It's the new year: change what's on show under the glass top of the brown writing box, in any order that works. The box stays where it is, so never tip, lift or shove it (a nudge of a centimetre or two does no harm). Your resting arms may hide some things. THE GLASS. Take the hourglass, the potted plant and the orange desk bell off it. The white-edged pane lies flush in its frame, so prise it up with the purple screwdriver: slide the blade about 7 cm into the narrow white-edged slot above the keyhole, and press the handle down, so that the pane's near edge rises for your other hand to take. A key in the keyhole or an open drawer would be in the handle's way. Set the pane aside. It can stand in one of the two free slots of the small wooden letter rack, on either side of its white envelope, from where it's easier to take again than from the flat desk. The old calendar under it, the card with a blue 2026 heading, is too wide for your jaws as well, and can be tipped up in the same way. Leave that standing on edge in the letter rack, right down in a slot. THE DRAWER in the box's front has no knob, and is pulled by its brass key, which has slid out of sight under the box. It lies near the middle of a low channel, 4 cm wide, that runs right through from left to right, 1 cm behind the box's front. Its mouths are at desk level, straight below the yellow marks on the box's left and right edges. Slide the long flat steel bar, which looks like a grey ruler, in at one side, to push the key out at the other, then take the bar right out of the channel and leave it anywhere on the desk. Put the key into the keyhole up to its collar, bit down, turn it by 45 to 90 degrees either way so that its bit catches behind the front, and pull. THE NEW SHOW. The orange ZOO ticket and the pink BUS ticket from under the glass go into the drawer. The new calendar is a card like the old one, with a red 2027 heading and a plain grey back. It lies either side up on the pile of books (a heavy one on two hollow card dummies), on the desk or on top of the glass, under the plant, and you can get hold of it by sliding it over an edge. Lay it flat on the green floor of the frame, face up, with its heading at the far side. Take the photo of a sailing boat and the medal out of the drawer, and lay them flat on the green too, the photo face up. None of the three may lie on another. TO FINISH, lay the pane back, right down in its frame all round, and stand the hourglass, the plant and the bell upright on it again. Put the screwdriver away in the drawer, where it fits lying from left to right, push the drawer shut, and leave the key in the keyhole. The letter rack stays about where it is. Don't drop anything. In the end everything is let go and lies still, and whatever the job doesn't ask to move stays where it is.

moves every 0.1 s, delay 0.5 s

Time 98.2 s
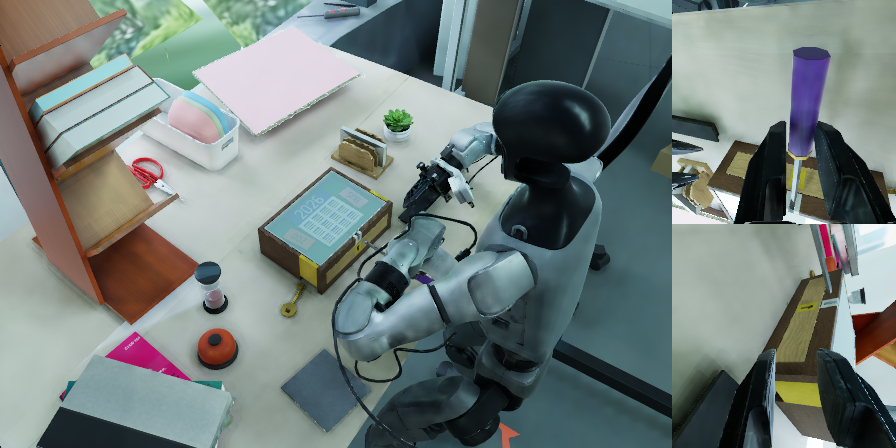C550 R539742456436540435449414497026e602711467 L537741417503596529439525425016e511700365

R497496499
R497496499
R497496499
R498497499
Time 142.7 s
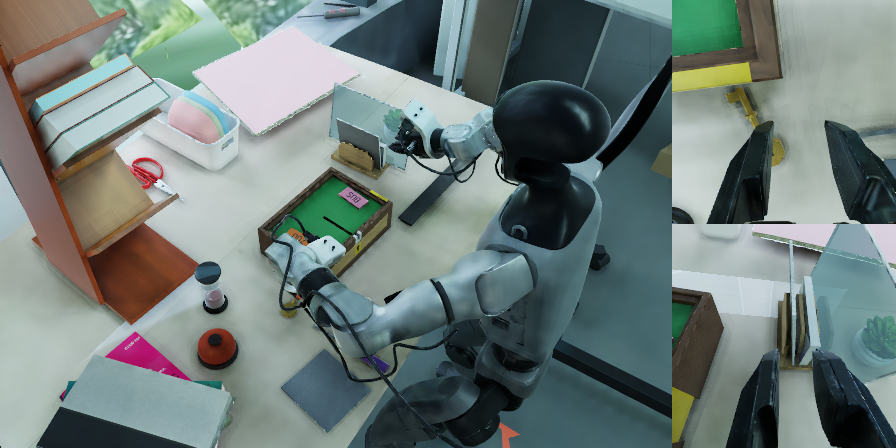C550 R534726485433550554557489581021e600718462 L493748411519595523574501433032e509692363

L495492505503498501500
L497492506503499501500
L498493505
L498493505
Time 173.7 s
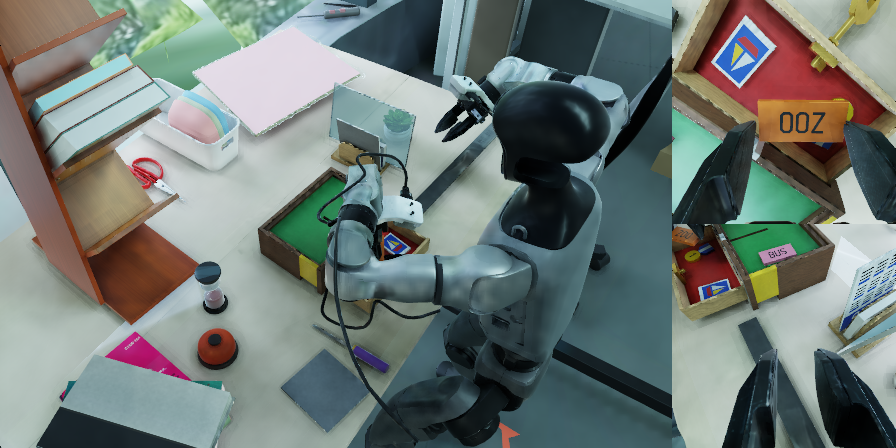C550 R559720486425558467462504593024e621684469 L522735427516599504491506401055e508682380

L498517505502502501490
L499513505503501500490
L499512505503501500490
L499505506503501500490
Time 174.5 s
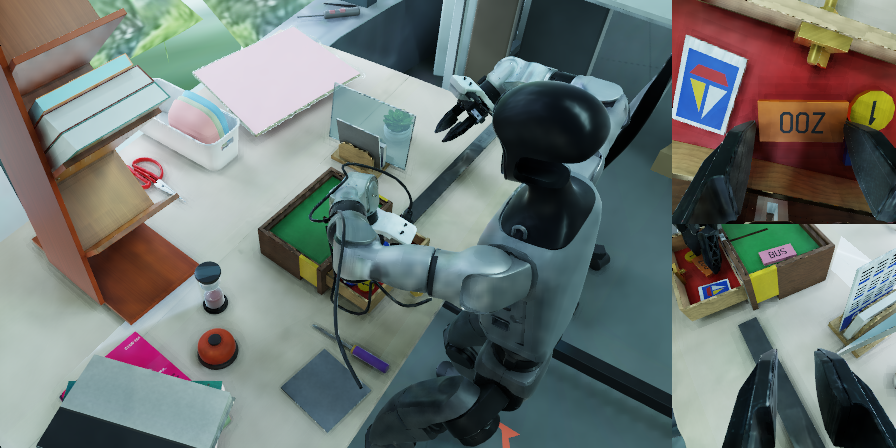C550 R559720486425558467462504593024e621684469 L521749428517598489459497409055e510688391

L501499505
L501499505
L500499505
L500499505503500501514
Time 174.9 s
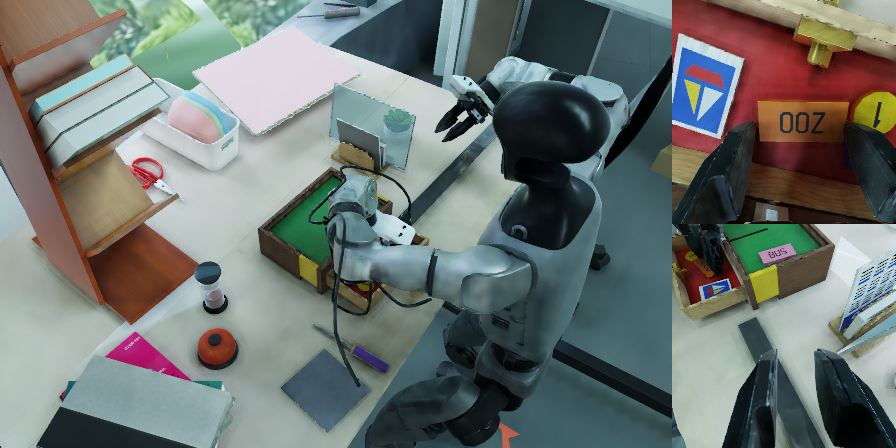C550 R559720486425558467462504593024e621684469 L521749428517598490458498409055e510688391

L500499505503500501509
L500499505502500501507
L503499507
L502499507
L503499507503501499500
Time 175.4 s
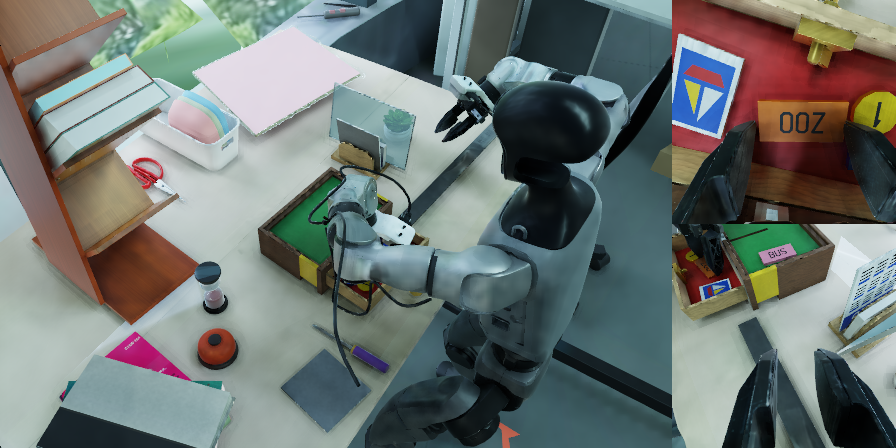C550 R559720486425558467462504593024e621684469 L520749428517598490458498409056e510688391

L503499507503501499500
L503499506503501499500
L503490506503500499500
L504480507503501499500
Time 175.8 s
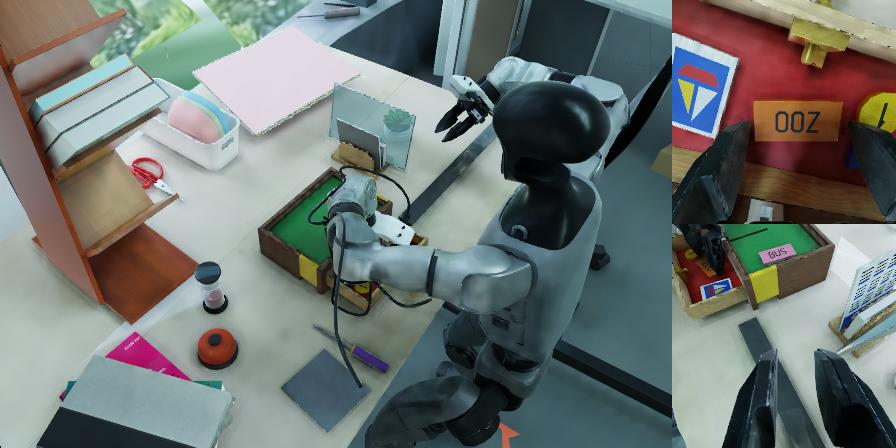C550 R559720486425558467462504593024e621684469 L520749427516598489459497409063e510688391

L503468506503500499500
L502460507503500500500
L501463503505504502500
L501469501507507504500
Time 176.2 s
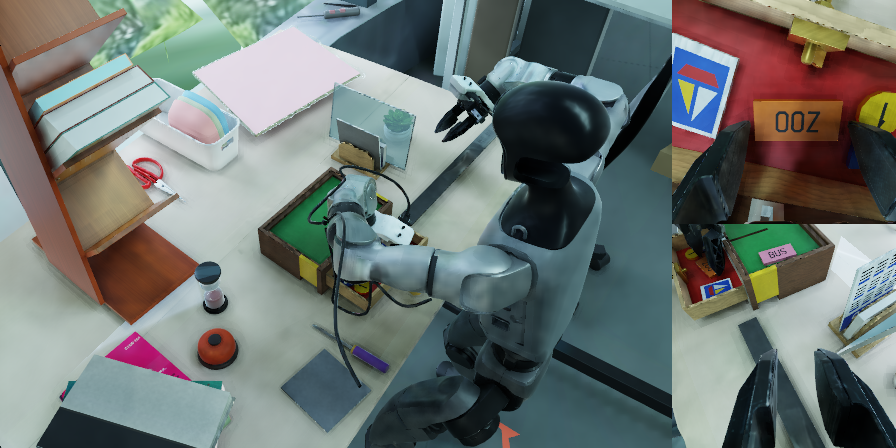C550 R559720486425558467462504593024e621684469 L520749428516598489459497409063e510687390

L498484493511515509500e497477481
L497497488515521514500e497482475
L495507483516525517500
L498510483516527518500
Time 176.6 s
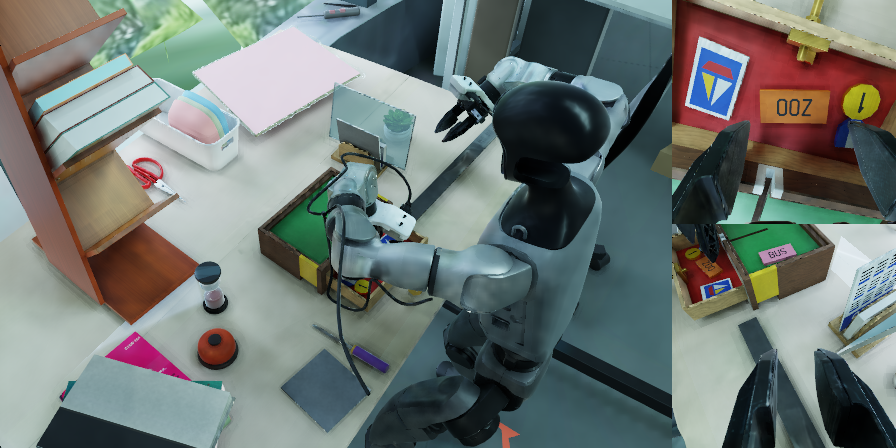C550 R559720486425558467462504593024e621684469 L520741428515598490459497409063e509683389

L497508487515525517500
L497506489515523516500
L497504494512519513500
L498503496510515510500
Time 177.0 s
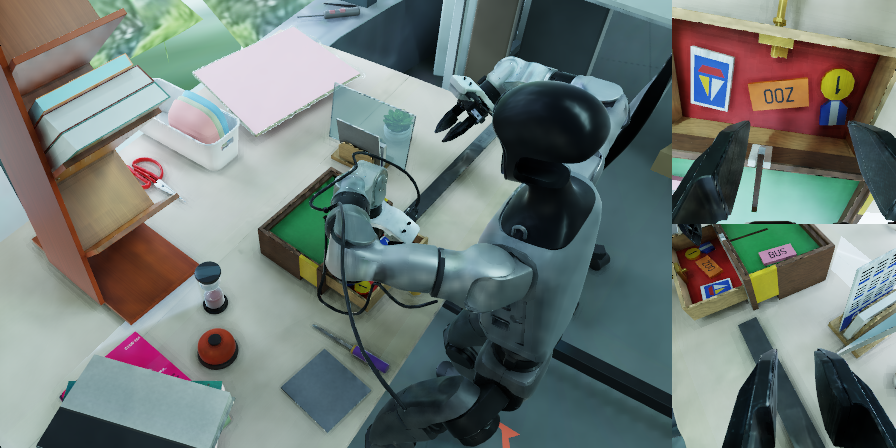C550 R559720486425558467462504593024e621684469 L518737423503600499445501416063e508677382

L500500501506510506500
L500499502504505503500
L500498504503503501500
L500498504502502500500
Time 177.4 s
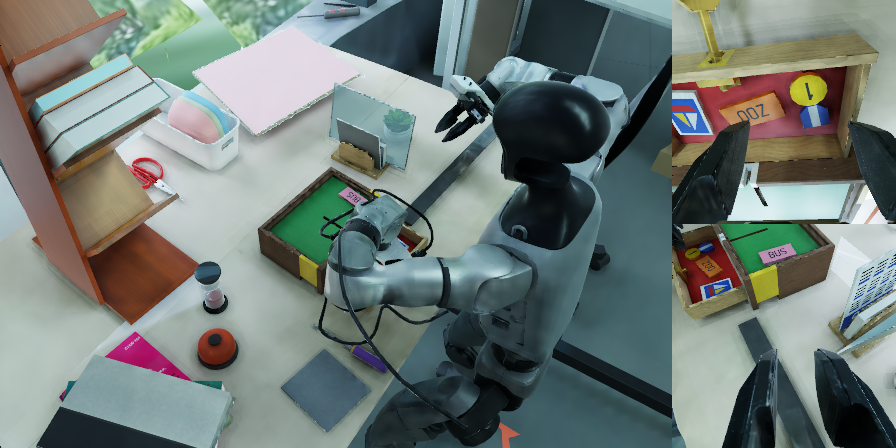C550 R559720486425558467462504593024e621684469 L516741416485597517424500435063e508677370

L500498504
L501498504
L500498503
L500498503
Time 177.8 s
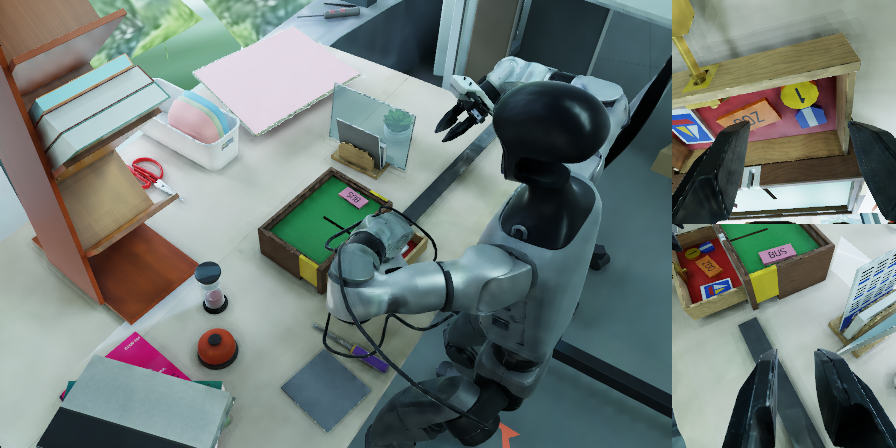C550 R559720486425558467462504593024e621684469 L516742415482596523419499441063e508678367

L499498502
L499498502
hold
hold
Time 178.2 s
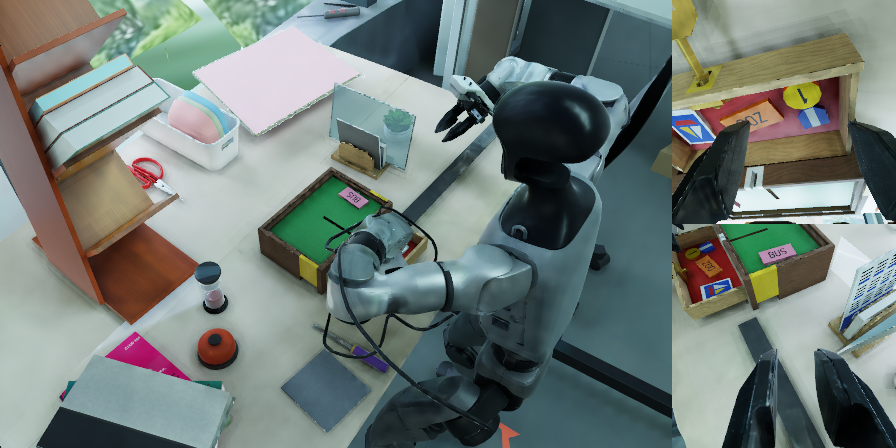C550 R559720486425558467462504593024e621684469 L516742415483596523419500442063e508678367

hold
hold
L498507499500503500476
L497513499500505500476
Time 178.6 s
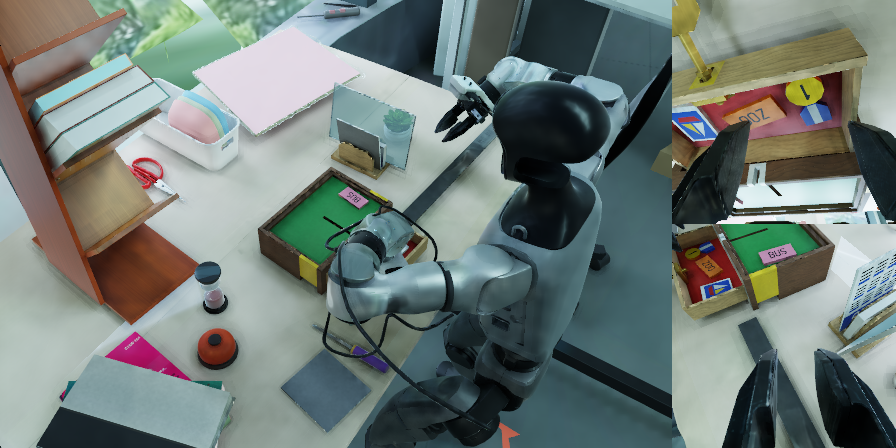C550 R559720486425558467462504593024e621684469 L516741416483596524418500443063e508678367

L496518498500505501486
L497519498500505500500
L498516499
L499515499
L499510498
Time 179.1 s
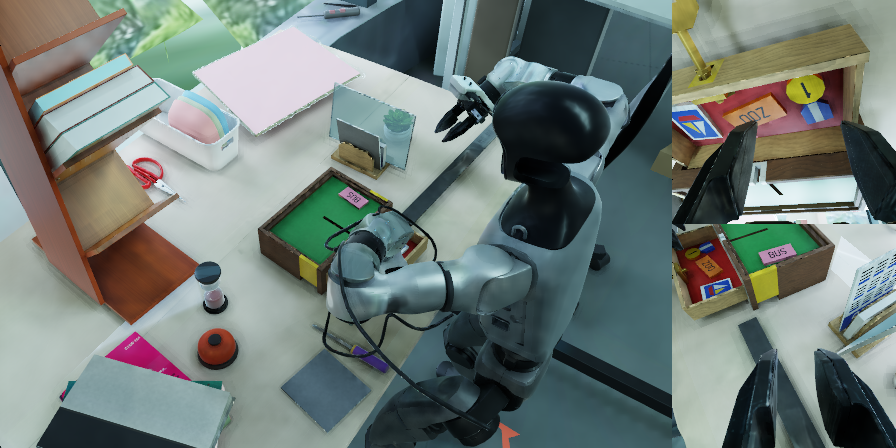C550 R559720486425558467462504593024e621684469 L516742417483595525417500444047e508678367

L499506497
L499504496
L499504496
L499504496
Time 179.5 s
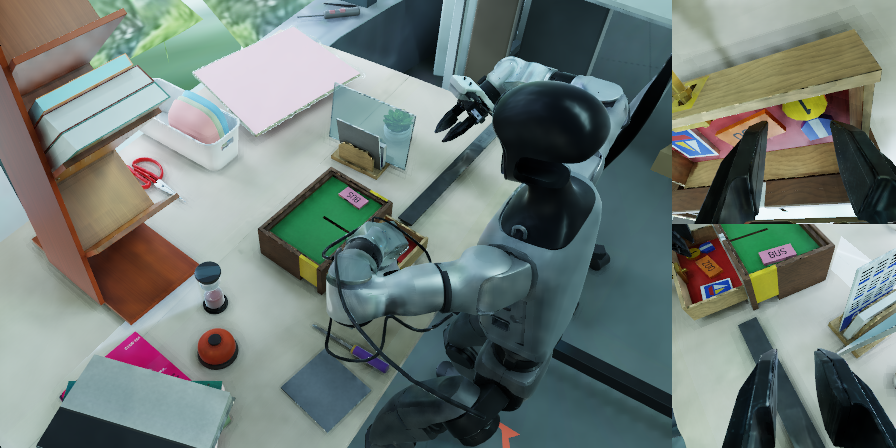C550 R559720486425558467462504593024e621684469 L515747417485595527414501448039e508681368

L499503496
L499503496
L499503496
L500495498
L500488500500500499500
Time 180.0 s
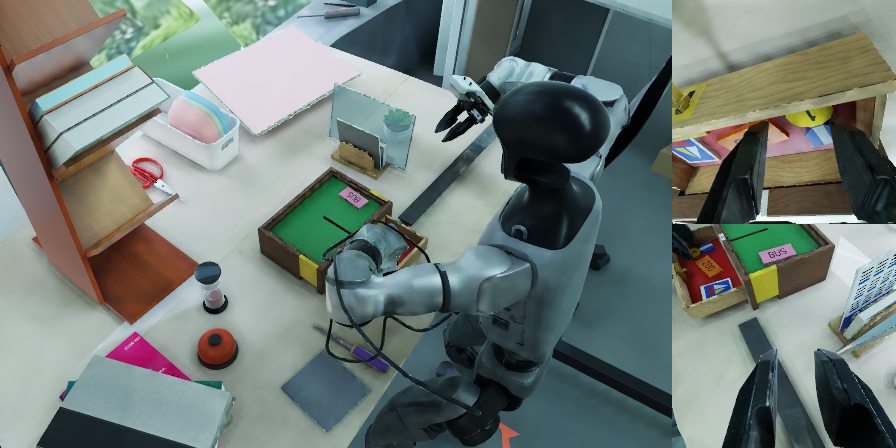C550 R559720486425558467462504593024e621684469 L515748418485595528414502449039e508681368

L500475501
L501466502
L515475516500495499500
L528488529500490498500
L535499539501486497500
L530501539501484498500
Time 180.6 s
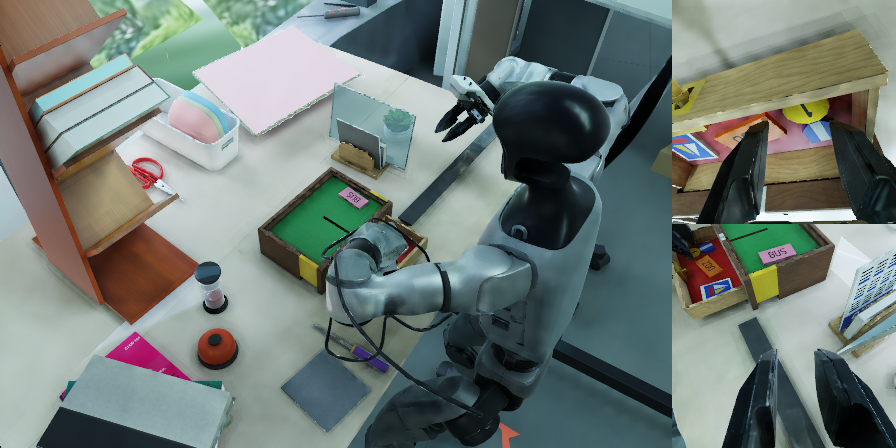C550 R559720486425558467462504593024e621684469 L514746417485595527414501448038e508680369

L527503534501487499500
L522503529501488500500e509516537
L517503521501491500500e509512527
L514502519502494500500
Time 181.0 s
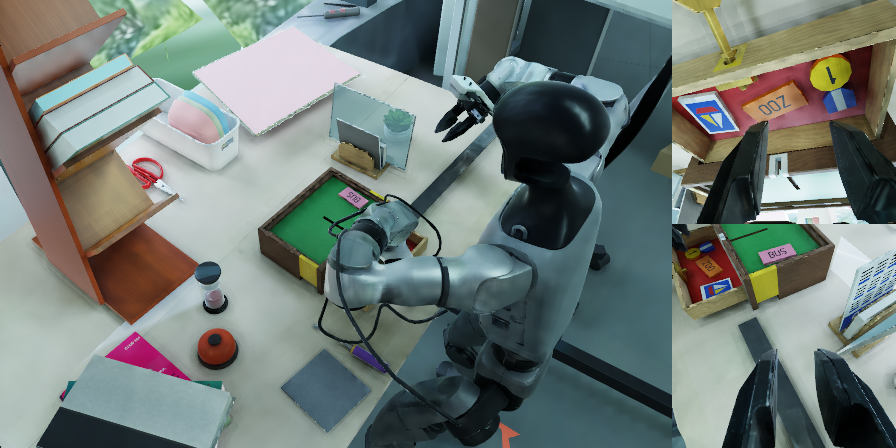C550 R559720486425558467462504593024e621684469 L521740425483595524418500442038e508679377

L507499512502496500500
L503498506
L501497503
L502497503
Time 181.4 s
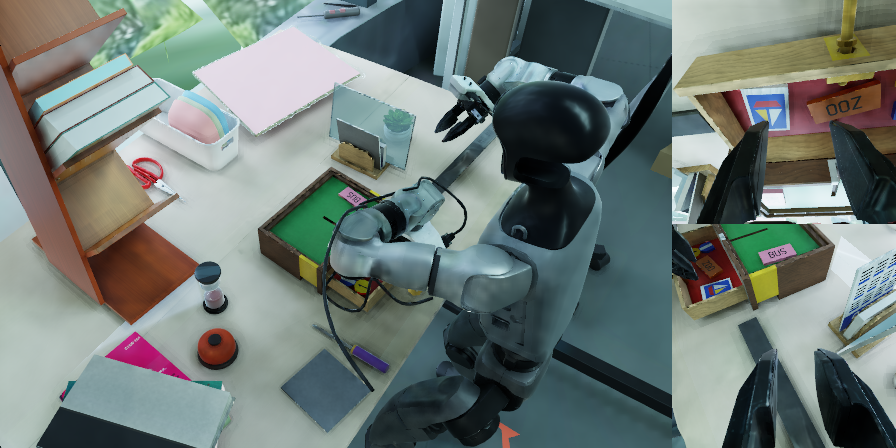C550 R559720486425558467462504593024e621684469 L530743433480596521425499434038e510684390

L502497503
L502497503
L502497503
L502498502
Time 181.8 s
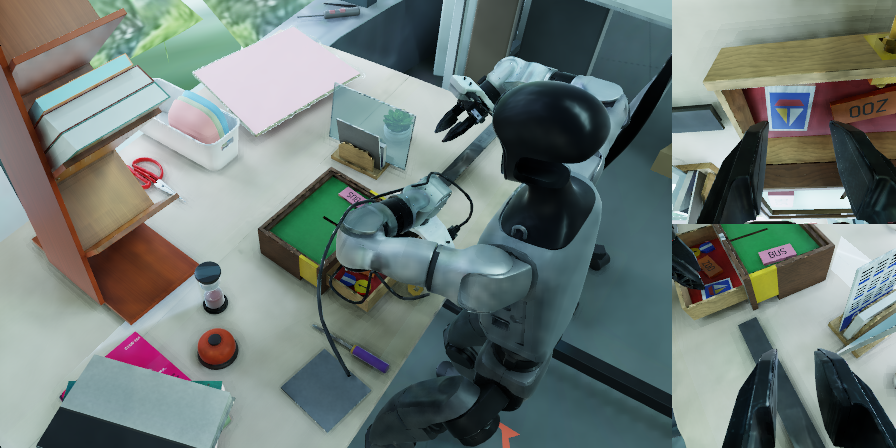C550 R559720486425558467462504593024e621684469 L531743436478595521429499430038e512686394

L501498502
hold
hold
hold
hold
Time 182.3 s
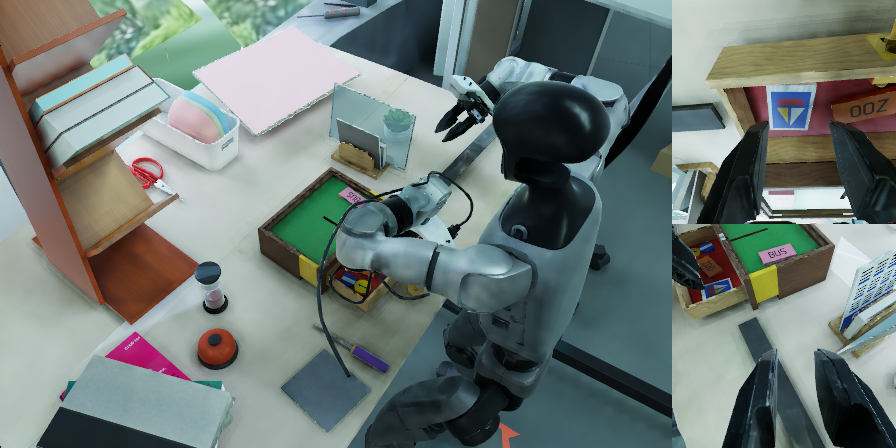C550 R559720486425558467462504593024e621684469 L532743437479595521429500430038e512686394

L501508501500501500510
L501515502500501500510
L500520502500500501506
L497519501
L497513500
L497507500
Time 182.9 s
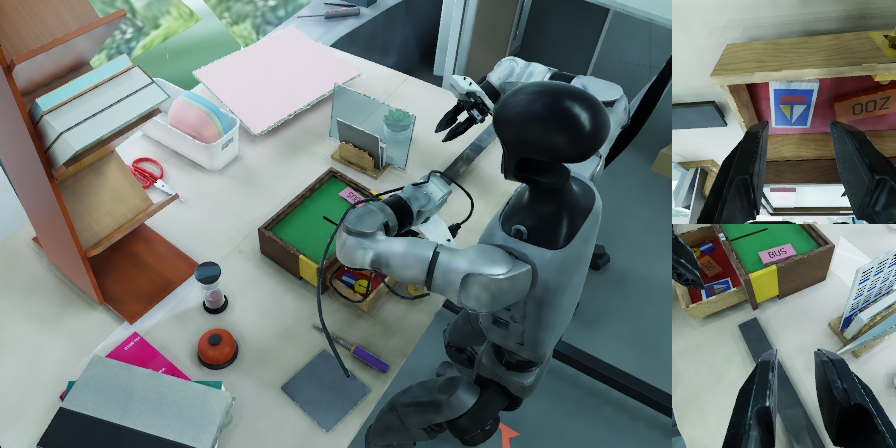C550 R559720486425558467462504593024e621684469 L532743437479595521429500430041e512686395

L499503500
L499502500
L499502499
L499502499
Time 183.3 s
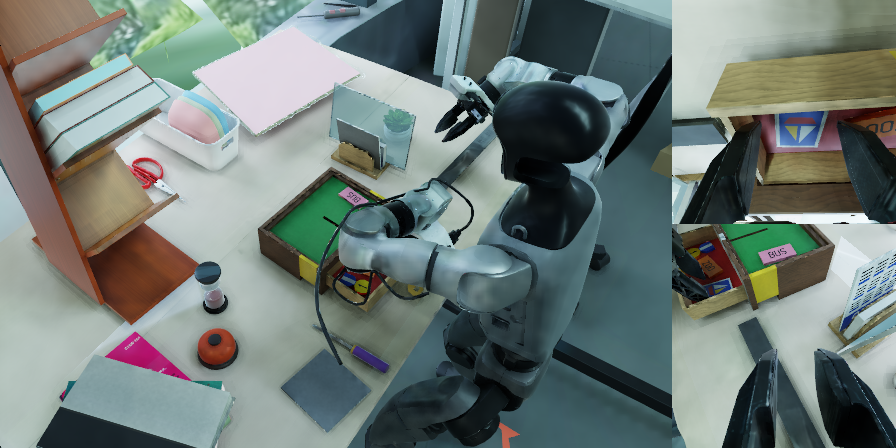C550 R559720486425558467462504593024e621684469 L533749438479595521428500430048e513689396

L499502499
hold
hold
hold
hold
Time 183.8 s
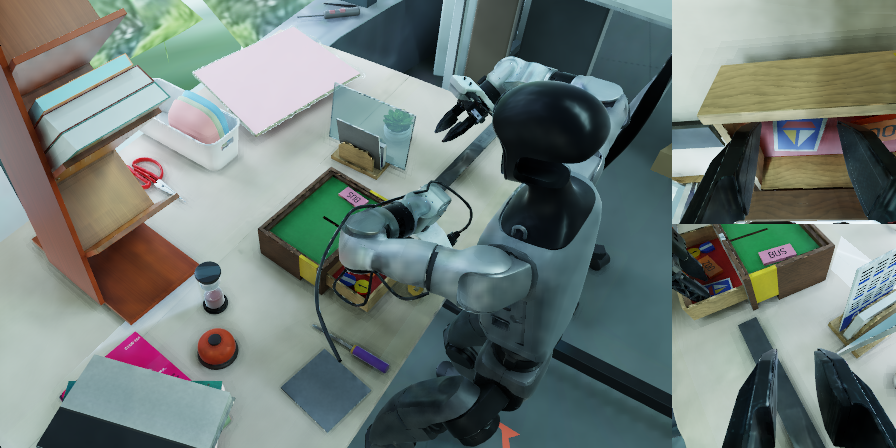C550 R559720486425558467462504593024e621684469 L532749438479595521428500430048e513689396

L500500500500500500460
L500500500500500500460
L500500500500500500466
L500500500500500500466
L500500500500500500466
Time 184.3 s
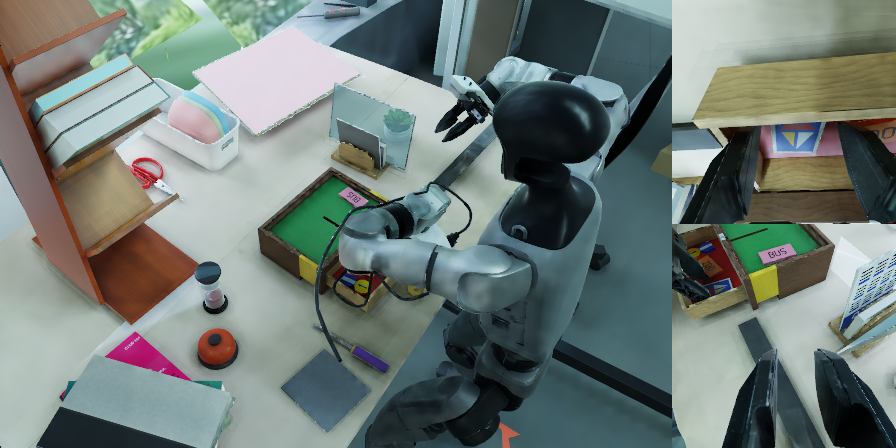C550 R559720486425558467462504593024e621684469 L532749438478595522428500430048e513689396

hold
hold
hold
hold
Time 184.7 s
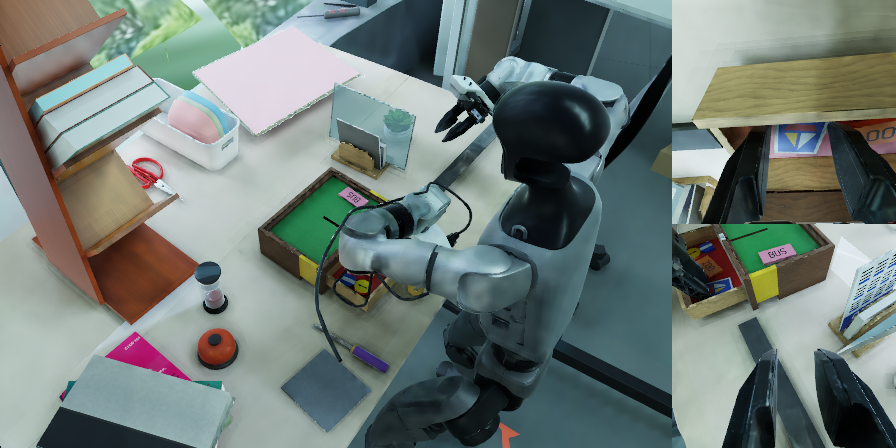C550 R559720486425558467462504593024e621684469 L532749438478595522428500430035e513689396

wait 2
L500490500
L500481500
L501470500
L503466499
L500464499
L498464499499500498490e500469495
L479470500497498496490e498471487
L463478500495496493490
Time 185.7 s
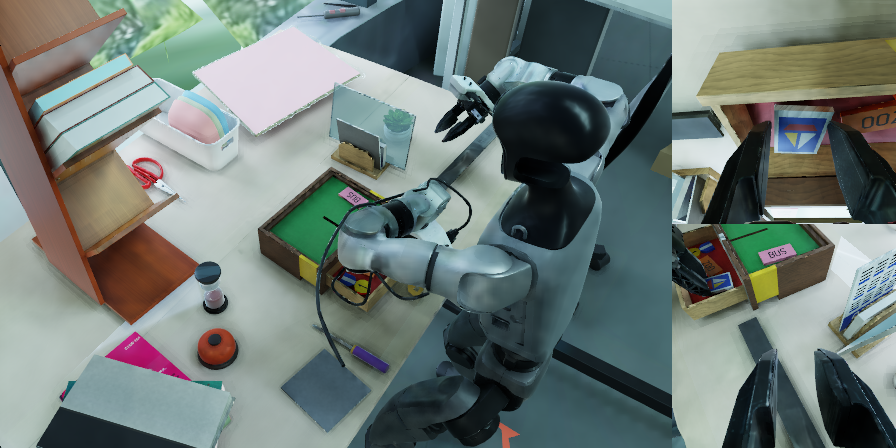C550 R559720486425558467462504593024e621684469 L531744438478595522429500430035e512686395

L446490502495496493490
L441494506497499494490
L440499507499499497490
L440503505
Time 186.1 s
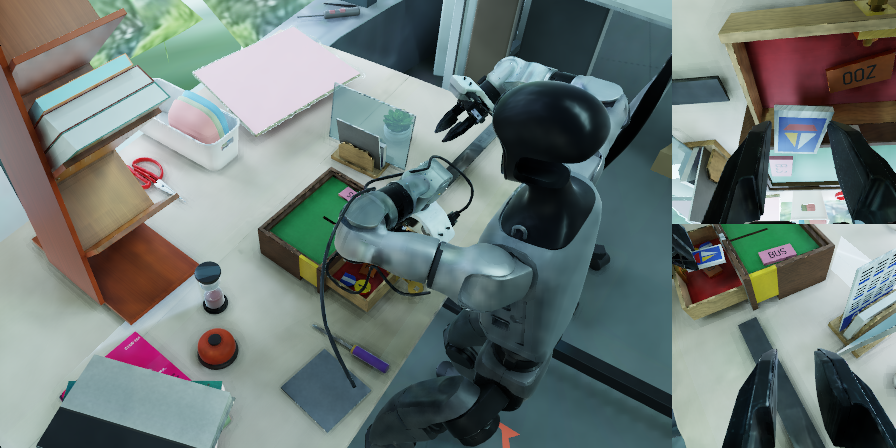C550 R559720486425558467462504593024e621684469 L529733438477595522429500430035e511679393

L446505505501498502490
L448504503502496504490
L459505502502496505490
L465507501502495506490
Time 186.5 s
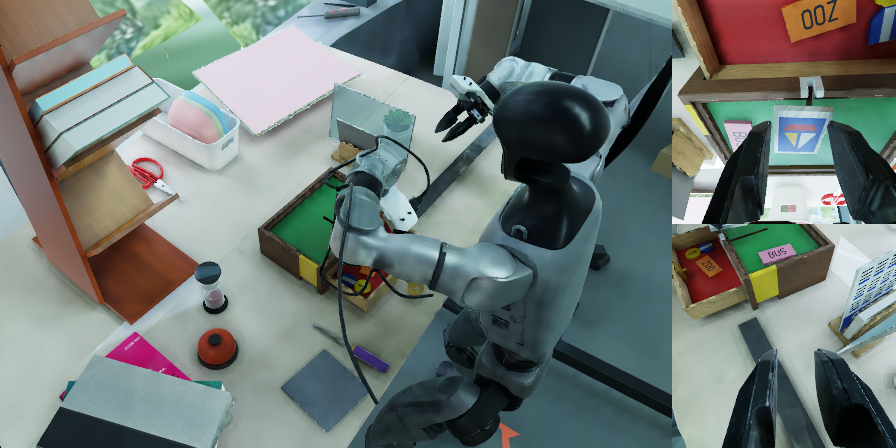C550 R559720486425558467462504593024e621684469 L512730439483597517432501427035e510675389

L480511500501497504490
L490513500
L496512500
L497511501
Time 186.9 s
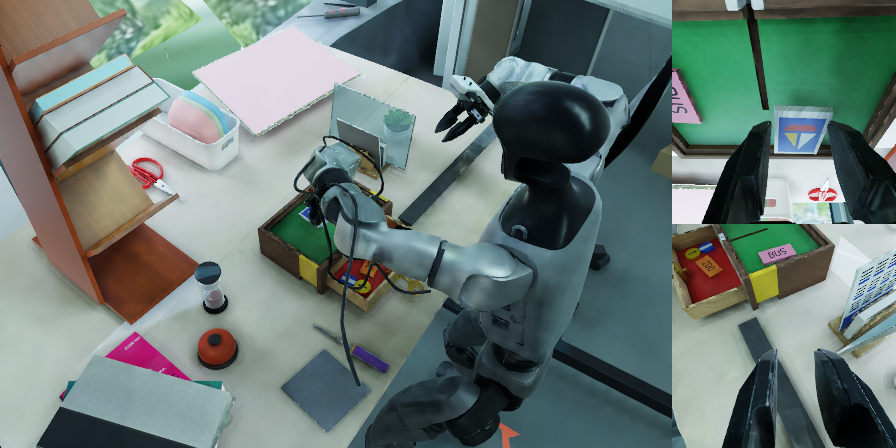C550 R559720486425558467462504593024e621684469 L494732442481597518434501425035e512678394

L497505501
L497501501
hold
hold
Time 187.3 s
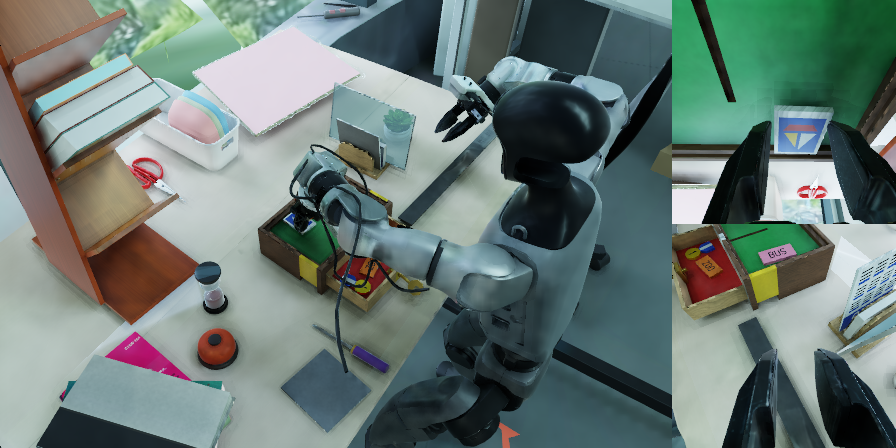C550 R559720486425558467462504593024e621684469 L488738442478596519436500423035e513680396

hold
hold
L499500499500500500514
L499500499500500500509
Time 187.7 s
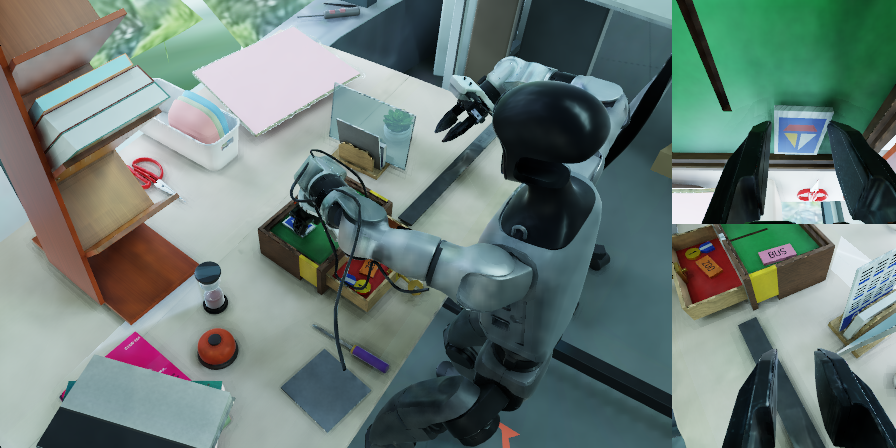C550 R559720486425558467462504593024e621684469 L488739442477595519436500423035e513681397

L499500499500500500507
L497500497
L497500497
L498500498
L498500498
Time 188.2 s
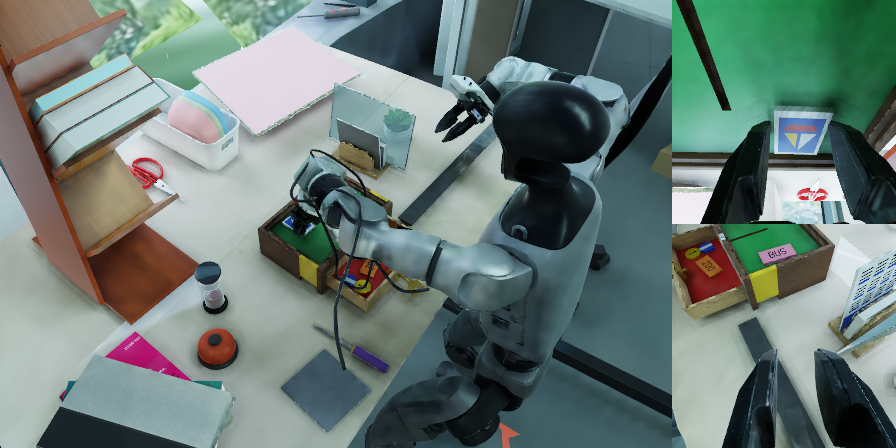C550 R559720486425558467462504593024e621684469 L488739442478595520436501424040e513681397

L498500498
L498491498
L498482498
L509477493499495497500
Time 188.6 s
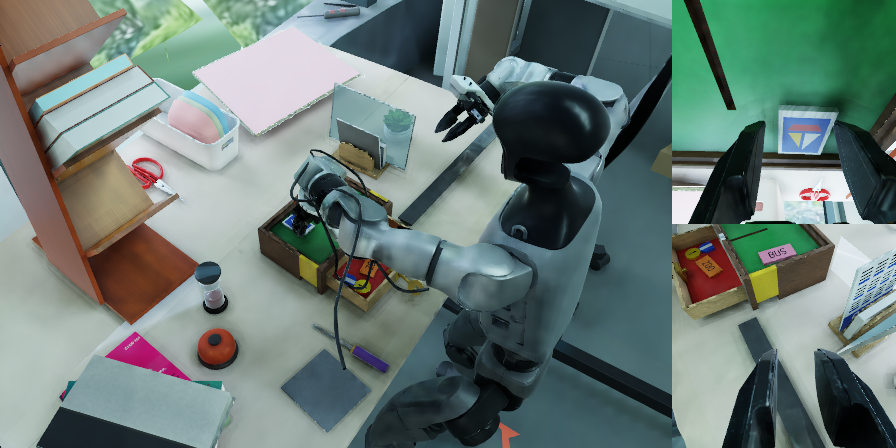C550 R559720486425558467462504593024e621684469 L488739443478595520435501424043e513681397

L521476488500490494500
L538481479500483489500
L550487471500478486500
L556496468499476484500
L554501468499475485500
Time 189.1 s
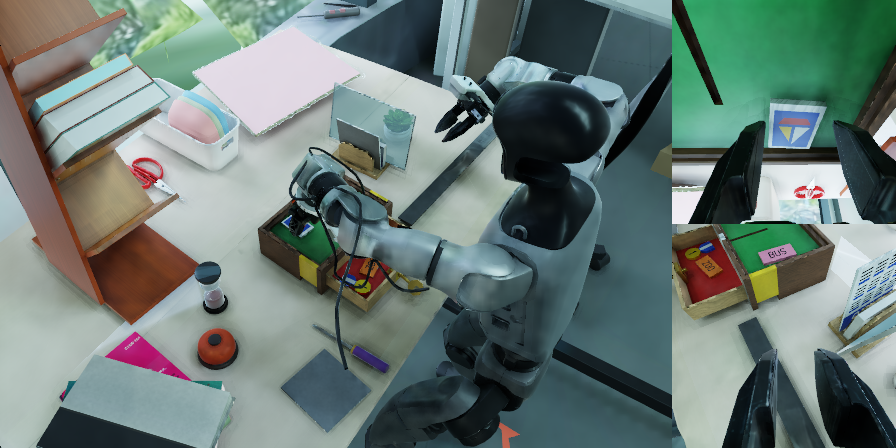C550 R559720486425558467462504593024e621684469 L486737440476596517437498423043e512680395

L546509473499476487500
L538515476499477489500
L529519484499481491500
L521521488499484493500
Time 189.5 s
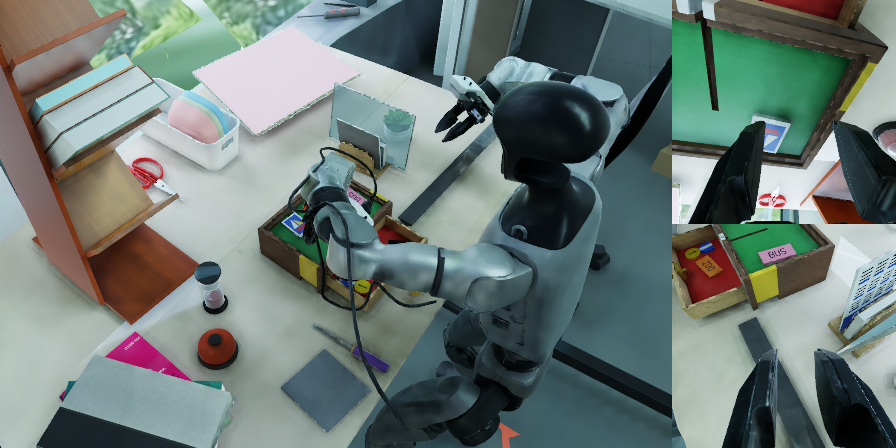C550 R559720486425558467462504593024e621684469 L495731429482598509457501410043e508677383

L514518494499488495500
L511515497499491496500
L507508500500495498500
L505502502
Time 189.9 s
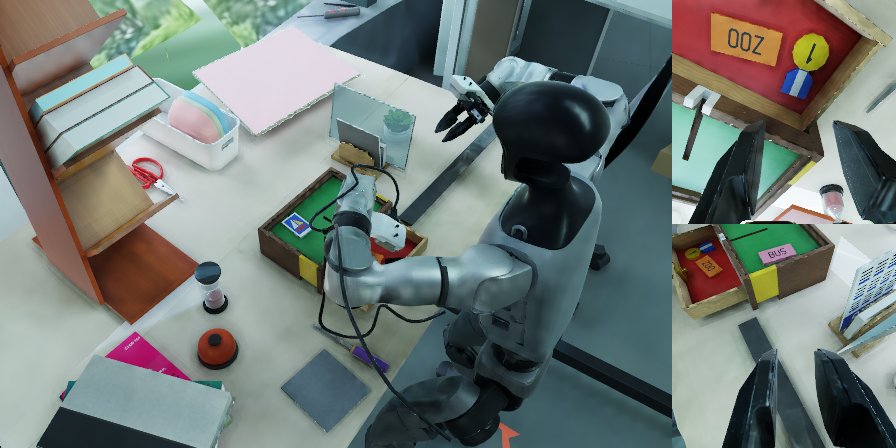C550 R559720486425558467462504593024e621684469 L510736418494600502484501401043e507678373

L503499503
L503499503
L503498504
L503498504
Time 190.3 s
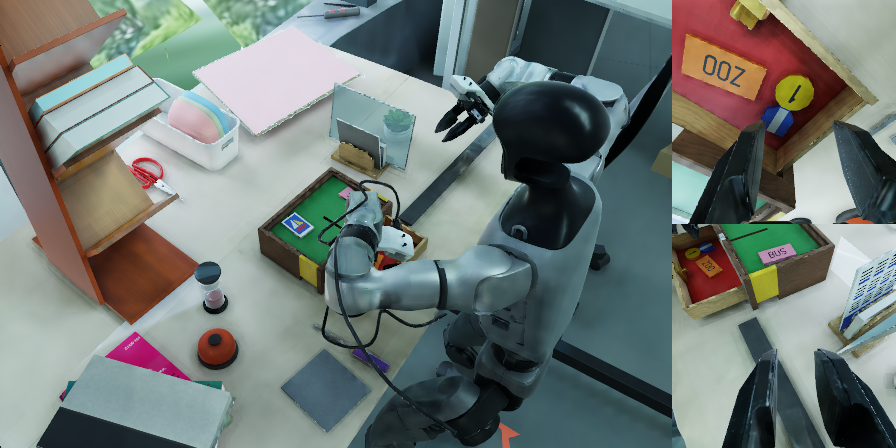C550 R559720486425558467462504593024e621684469 L514743414500600498500498400043e507681372

L502498503
L502499502
hold
hold
hold
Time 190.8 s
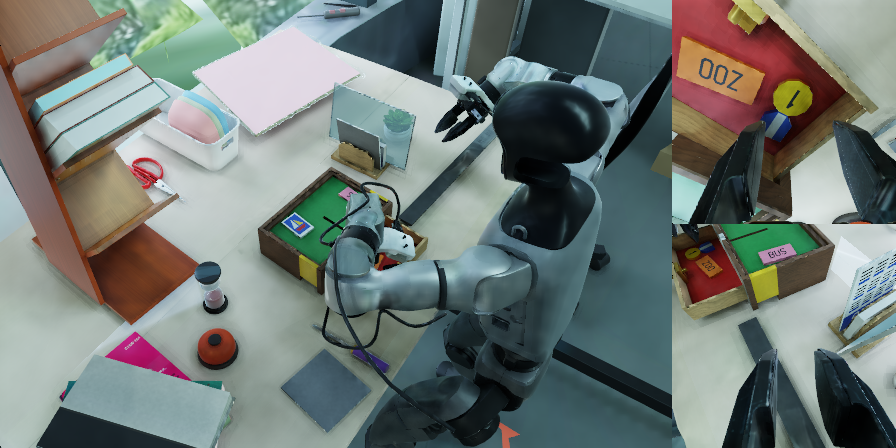C550 R559720486425558467462504593024e621684469 L515743414500600498501498400043e507682372

hold
L500508500
L501516500500498500500
L499520500
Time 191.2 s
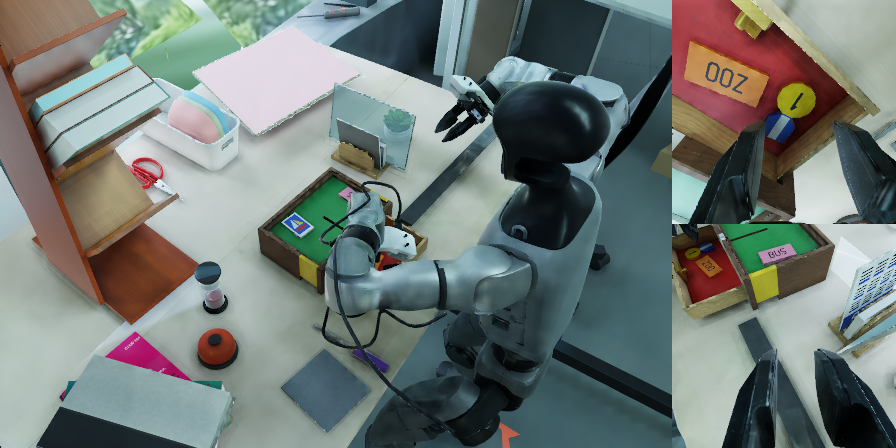C550 R559720486425558467462504593024e621684469 L515743415500600499500499400043e507682372

L496519500
L497512500
L497506499
L498502499
L498501499
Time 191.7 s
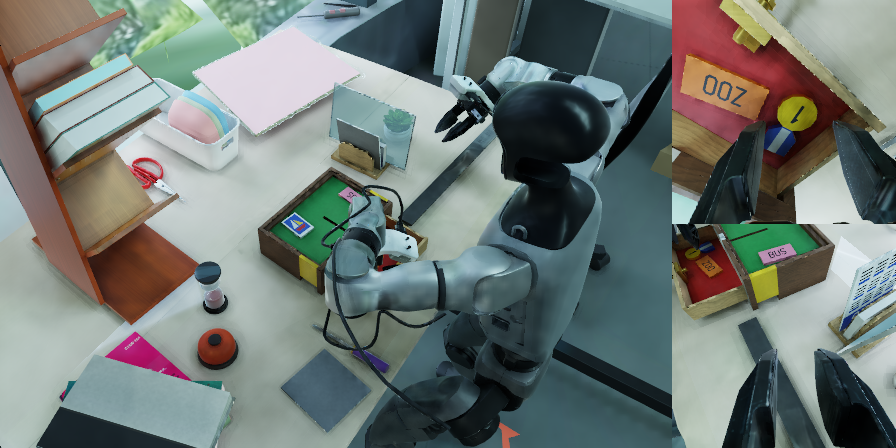C550 R559720486425558467462504593024e621684469 L517747415502600499502499400043e507684373

L498501499
L498501499
L498501499
L498500499
